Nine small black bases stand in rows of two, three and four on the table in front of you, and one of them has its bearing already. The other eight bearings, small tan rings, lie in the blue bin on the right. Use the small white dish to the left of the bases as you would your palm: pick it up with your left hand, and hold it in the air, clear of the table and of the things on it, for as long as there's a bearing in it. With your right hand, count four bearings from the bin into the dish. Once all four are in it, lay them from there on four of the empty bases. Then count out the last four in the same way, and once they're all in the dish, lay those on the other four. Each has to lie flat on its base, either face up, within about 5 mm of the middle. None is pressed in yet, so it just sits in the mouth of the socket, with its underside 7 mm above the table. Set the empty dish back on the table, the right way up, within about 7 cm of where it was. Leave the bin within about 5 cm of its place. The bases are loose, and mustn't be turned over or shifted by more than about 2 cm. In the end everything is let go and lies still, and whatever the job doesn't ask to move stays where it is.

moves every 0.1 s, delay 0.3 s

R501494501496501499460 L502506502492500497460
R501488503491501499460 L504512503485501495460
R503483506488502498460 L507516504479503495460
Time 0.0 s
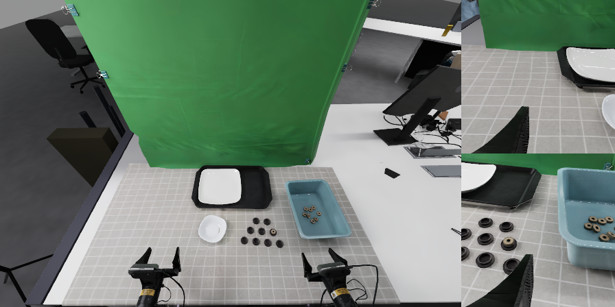C546 R578695304491531595599496510100 L435690310503520598600496498100

R505480508487503498462 L510515504477504496460
R507481511486505498474 L513515503477507500468
R508482513486505499490 L514515502478509504485
R508484515486506499500 L514515502479511507500
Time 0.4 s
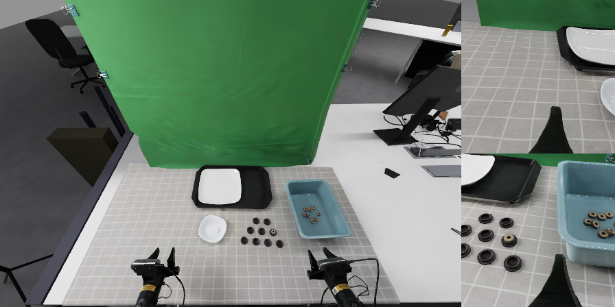C546 R578691306493542591599496510039 L436695311506539592600492498037

R509486517486505499500 L514515502481512510500
R509488519485505499500 L514514502482513513500
R509489520485505499500 L513513502484513514500
R508490522485504500500 L511511503485511515500
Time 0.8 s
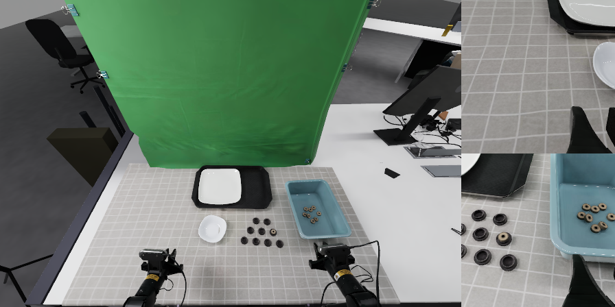C546 R580685310499556583600495505029 L441701311512561578599496488022

R509492523486505500500 L510511505486511516500
R510495524486505500500 L511510506487511516500
R510497525486505500500 L511510507488512518500
R512499527485505500500 L512510508490512519500
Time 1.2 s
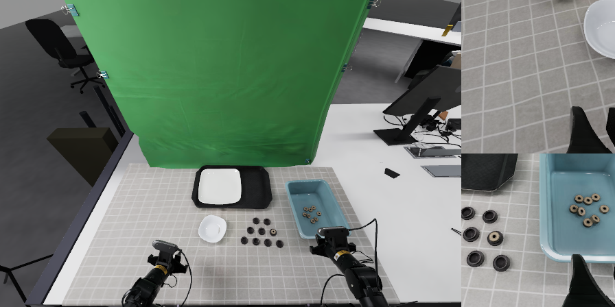C546 R582681318503569573600495501029 L445706312512576564596509473022

R513501527485505501500 L512509509491512519500
R514504528485505501500 L514508511494512520500
R514506528486505501500 L515508512495512520500
R514509528486505501500 L518507513497513521500
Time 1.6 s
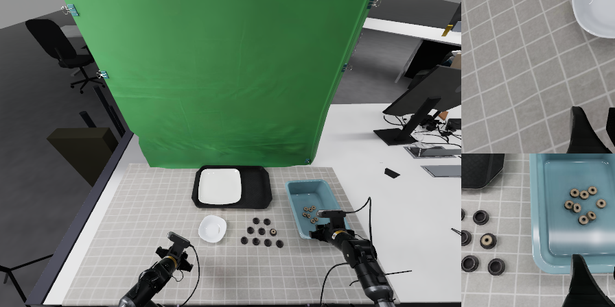C546 R585681327506580560600495497029 L449710314503585552587523457022

R515512528485505502500 L519507514499513521500
R516514527485505502500 L523506515501513521500
R517516527485505502500 L525506515503513520500
R517520526485504503500 L529505514505514519500
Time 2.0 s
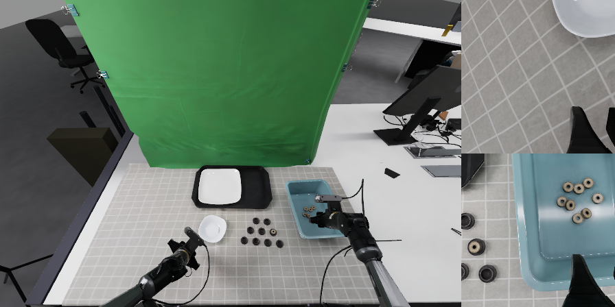C546 R589684337508589545600495493029 L455713318492587548572539442022

R518522525486504503500 L531505514506514519500
R518523523487504503500 L533505512508514517500
R516522519488504503500 L531504510508513515500
R513519515490503502500 L526503508508510512500
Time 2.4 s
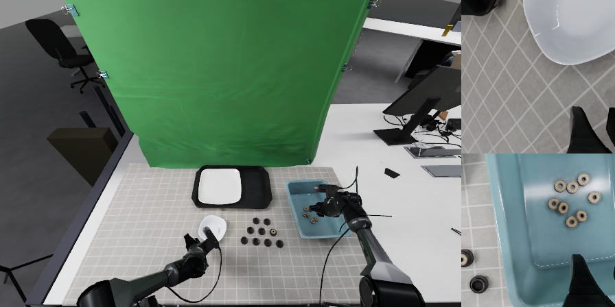C546 R594690347508595529599496488029 L464715322482583553550554433022

R510515511492502502500 L522502506507508509500
R509512508493502502500 L518501504506506507500
R508510506495502502500 L515500503505505505500
R507508505496501502500 L513500502504504504500
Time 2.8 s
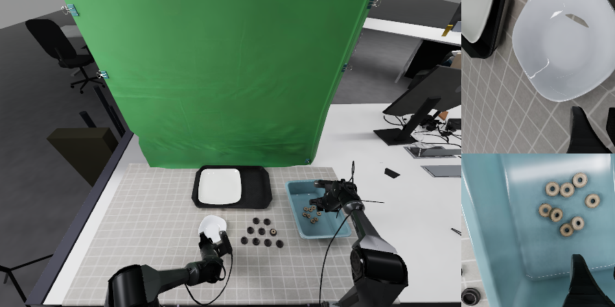C546 R598697353506598518599496485029 L474717324479576561532565431022

R505508504496501501500 L511500502504503504500
R505507504496501501500 L510500502504503504500
R505506503496501501500 L510500502504502503500
R506506503497501501500 L510500502504502503500
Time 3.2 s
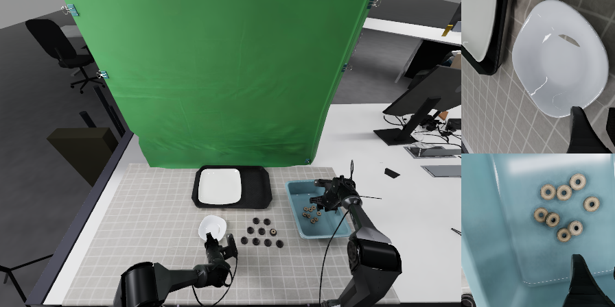C546 R600700355505599514599497484029 L478718325479573565525568431022

R505505502 L508499502503501502500
R504503501 L504499502503501502500
R503501501 L502498502
R502500501 L501498502
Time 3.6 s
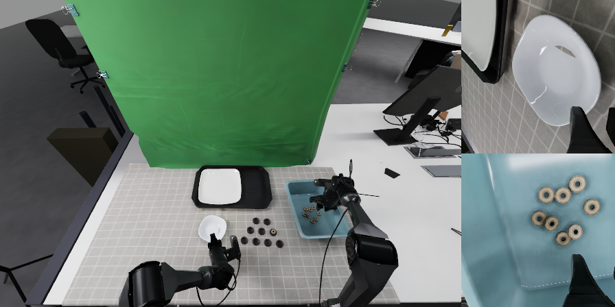C546 R601702356505599511599497483029 L481719325480571568520570432022

R502500501
hold
hold
hold
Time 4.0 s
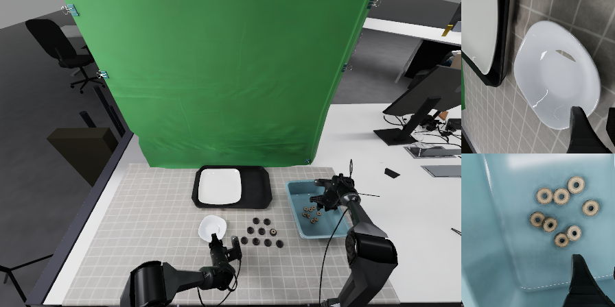C546 R602702357505599511599497483029 L481719325480570568519571433022

hold
hold
hold
hold
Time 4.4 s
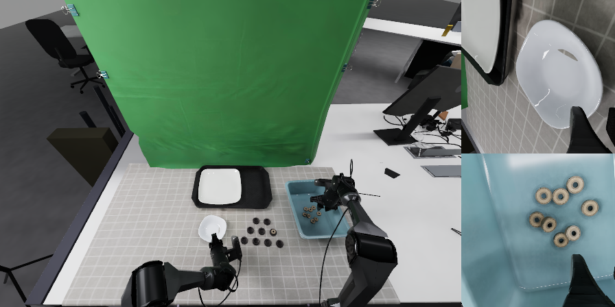C546 R602703357505599510599497483029 L481718325479569569519572434022

L503512504500498500500
L505525508500496500500
L502527512500497500500
L500523515
L498515513
L499510510
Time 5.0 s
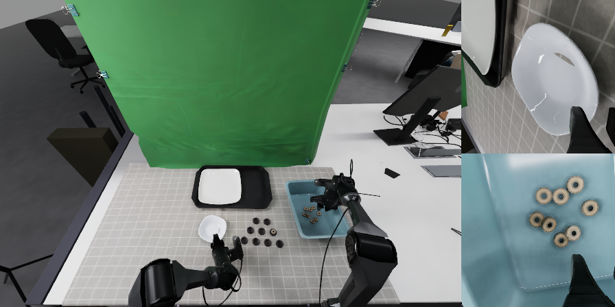C546 R602703357505599510599497483029 L482724327476568569519573435022

L500506505
L500504502
L500503501498500498478
L500503500498500498478
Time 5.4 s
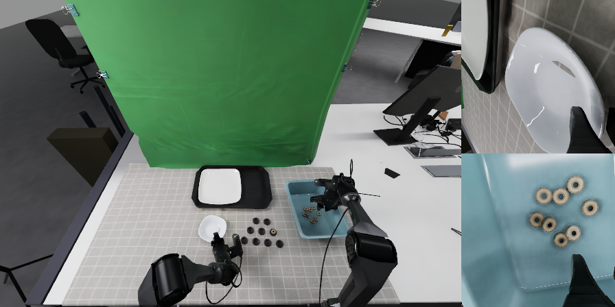C546 R602703357505599510599497483029 L482727330476568570519573435022

L500502500499500499491
L500503499
L500503499
L500503499
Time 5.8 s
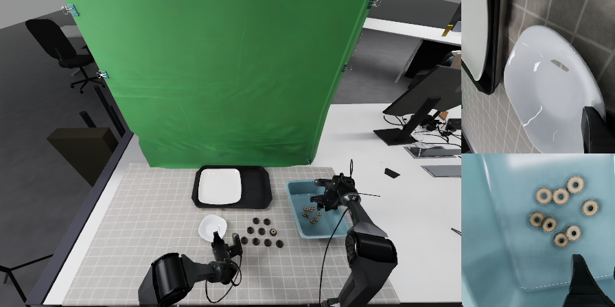C546 R602703357505599510599497483029 L482727331477568569521573435004

R502500501500493499500 L500490495499503500497
R504499502500485498500 L500477490499506500497
R507504503498480498500 L501473477500513500497
R508509504497479499500 L501473468501517501497
R506509503497484499500 L501481471502515501497
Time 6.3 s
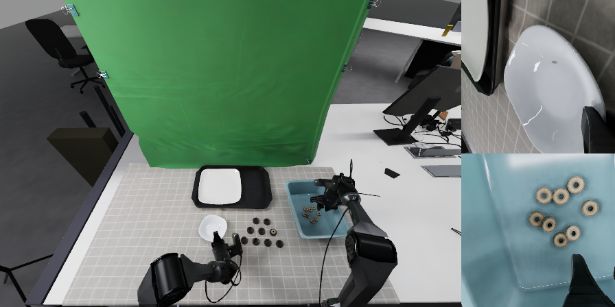C546 R602703357504599510599497489029 L482726330480570569521572433003

R506511503497484499500 L502483469502516501497
R506511503497482499500 L503482465503518501497
R505509502498485500500 L502484471503515501497
R506510502498484500500 L501483471503516501497
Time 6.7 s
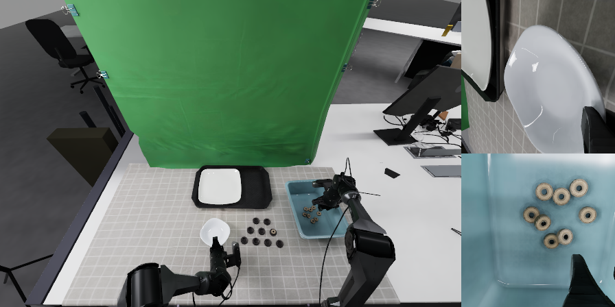C546 R604705358503600508599496509029 L484719320492570571508571430003

R506511503498482500500 L500480469503517501497
R504509503498486500500 L499482475503513501497
R504509503498484500500 L503482476504514502497
R505510503498482500500 L507480475504517502497
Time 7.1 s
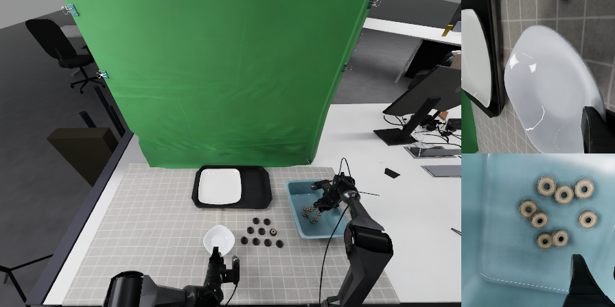C546 R606709358502600506596496528029 L487715309509570571494571430003

R506511503498478500500 L516479475505521501497
R506512503498476500500 L521480478504522501497
R506511503498476500500 L527482484504523501497
R505509503498476500500 L534482487504524500497
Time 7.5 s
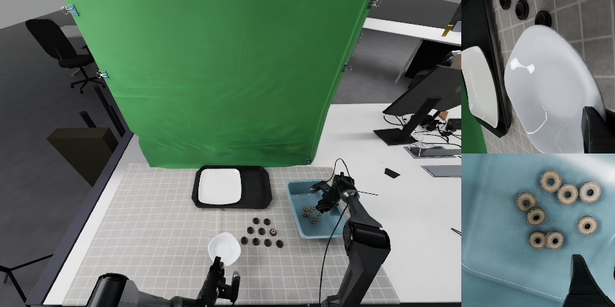C546 R608713359501600504588498547029 L491711299523570568480572433003

R505508503499476500500 L541482490504526499497
R505507502499476500500 L544482494503526498497
R505506502499476500500 L545485497503525498497
R504505502500476500500 L546487498503525498497
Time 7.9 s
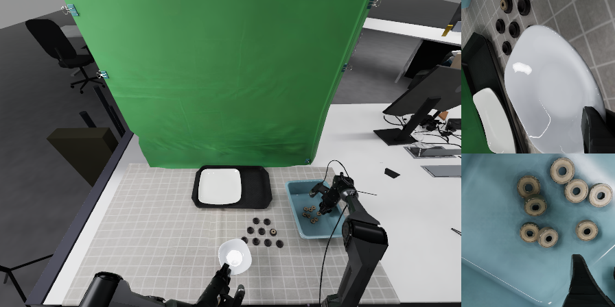C546 R609716360499600502573499568029 L501708293539569561463572442003

R502503501500484500500 L547493499503525499497
R501502501500492500500 L547497500503526499497
L547501498503519499497
L546503495503511499497
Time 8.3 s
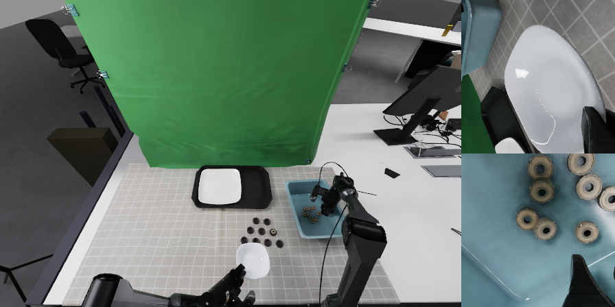C546 R611718360498600501553500585029 L515705292555569547449573454003

L545504494503505499497
L541506495
L536506495
L530505496502499498497
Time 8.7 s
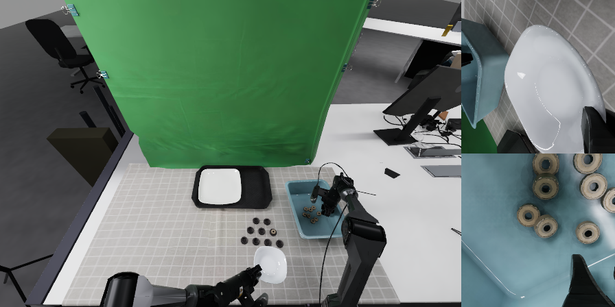C546 R611718360498600500552501585029 L529709290562569538441573464003

L524502498502498498497
L520499500503498497497
L517497502503498497497
L513496502503498497497
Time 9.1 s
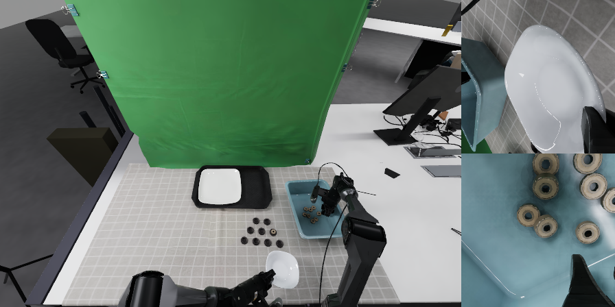C546 R611718360498600500552501585029 L539713288562570536440572464003

R500502500 L509493503503498498497
R499505501 L506492503503498498497
R498508501 L504491503503498498497
R497510500 L503492503503498498497
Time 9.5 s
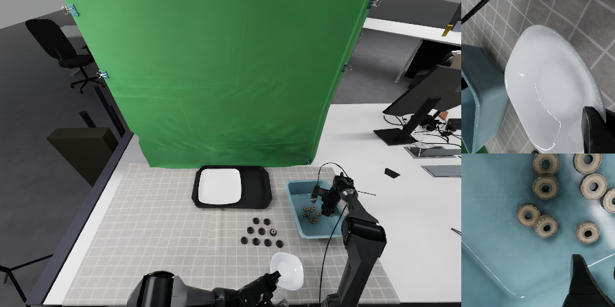C546 R611718360498600500552501585029 L543715287563569536441572464003

R496510500 L503492503503498498497
R495508498 L503492503503498498497
R495506497 L503493503502498498497
R496504496 L502495502
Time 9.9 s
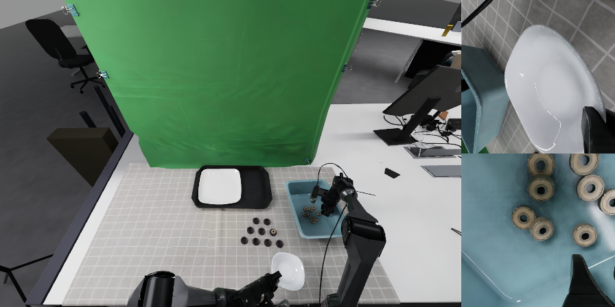C546 R611720361499600502552499585029 L543715287563569536441572465003

R496504496 L501497501
R496504496
R496504497
R497503498
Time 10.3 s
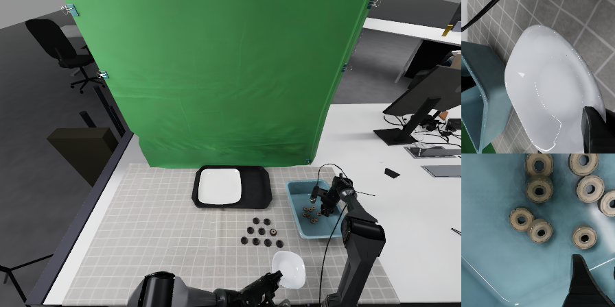C546 R611720361499600502552499585029 L544713288563567539442574466003

R497502499
R498501499
hold
hold
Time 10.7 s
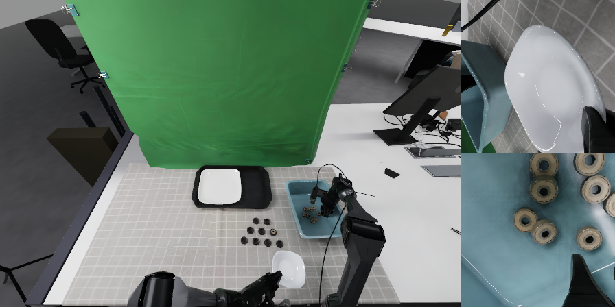C546 R610721360498600501552500586029 L544713288563567539442574465003

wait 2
R496505502
R492510505
R493514504
R496516502
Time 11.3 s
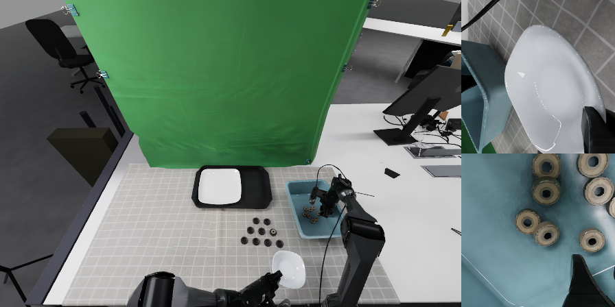C546 R610722360498600500552501585029 L544713288563567539442574465003

R499513500
R500510500
R501506501
R501503501
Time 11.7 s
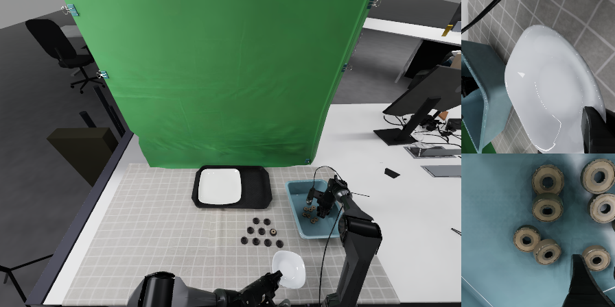C546 R608726361498600500552501586029 L544713288563567539442574465003

hold
hold
R500500500500499500481
R500500500500499499481
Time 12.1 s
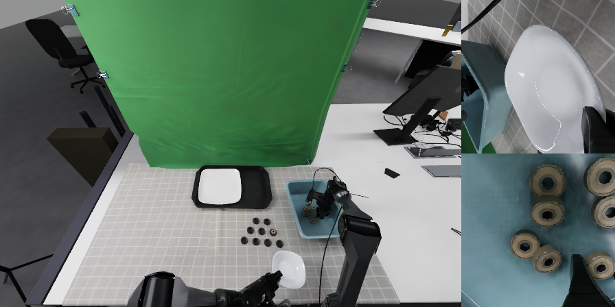C546 R608728361498600500552501586029 L544713288563567539442574465003

R500500500500500500489
R500500500500500500489
R501500500500500500489
R500493500 L499501500
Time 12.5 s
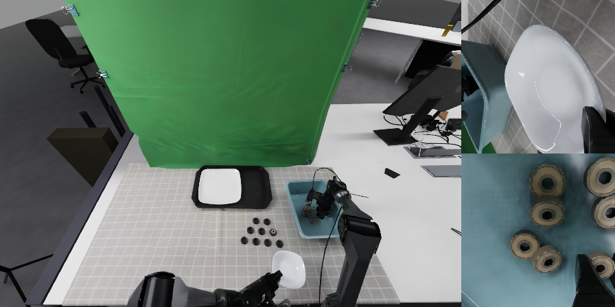C546 R608728361498600500552501586021 L544713288563567539442574465003

R500486500
R496475495500506500490 L499502500499499500497
R493463492501512499490 L499502499
R486460484501515499490 L499503499
R479464477501516499490 L499503499499499500497
R479473475499513500490 L499503500
